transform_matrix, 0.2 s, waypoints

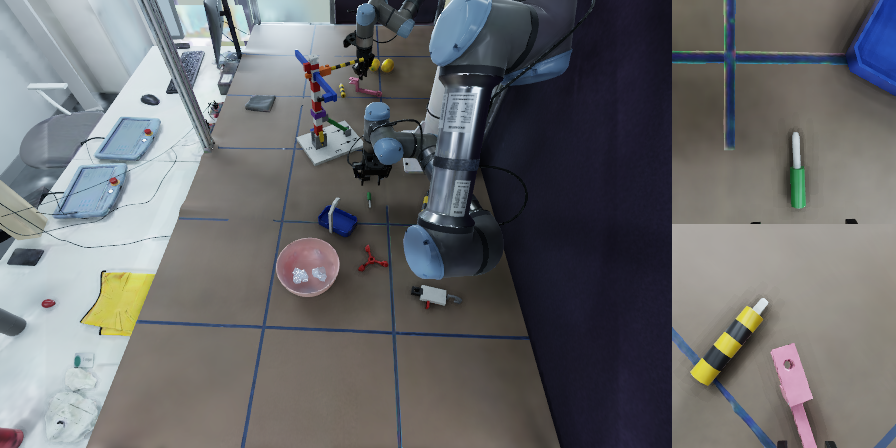R 298 -430 100, -1 -15 -99, -66 -74 12, 28. L 275 262 85, 0 0 -100, 100 4 0, 57. Camera 360 1117 1016, 3 -58 -82, -100 -4 -2
right matrix: 0.752 -0.659 -0.010 0.298 -0.653 -0.742 -0.151 -0.430 0.092 0.120 -0.989 0.100; gripper: 0.028
left matrix: -0.043 0.999 -0.002 0.275 0.999 0.043 0.002 0.262 0.002 -0.002 -1.000 0.085; gripper: 0.057

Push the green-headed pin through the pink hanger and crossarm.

right matrix: 0.834 -0.551 -0.019 0.292 -0.551 -0.832 -0.072 -0.434 0.024 0.070 -0.997 0.095
left matrix: -0.043 0.999 -0.002 0.276 0.999 0.043 -0.002 0.262 -0.002 -0.002 -1.000 0.086
